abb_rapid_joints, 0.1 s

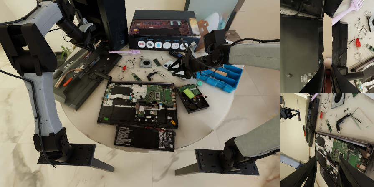R joints 10 94 59 -23 -49 26, 343 -120 135, 21 80 -56, 9 -58 -81, 43. L joints 5 134 131 -73 19 24, 508 304 127, 25 -30 -92, -38 -90 19, 13. Camera -77 -2 556, 57 5 -82, 5 -100 -3
T_ROB_R: MoveAbsJ [10.1,93.7,58.6,-22.8,-48.8,26.2], vmax, fine, tool0;
T_ROB_R: g_MoveTo 42.6;
T_ROB_L: MoveAbsJ [5.4,134.2,130.7,-73.2,19.1,24.1], vmax, fine, tool0;
T_ROB_L: g_MoveTo 13.0;

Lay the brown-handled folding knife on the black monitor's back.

T_ROB_R: g_MoveTo 43.7;
T_ROB_L: MoveAbsJ [7.4,136.8,134.3,-76.5,11.8,28.9], vmax, fine, tool0;
T_ROB_L: g_MoveTo 0.0;
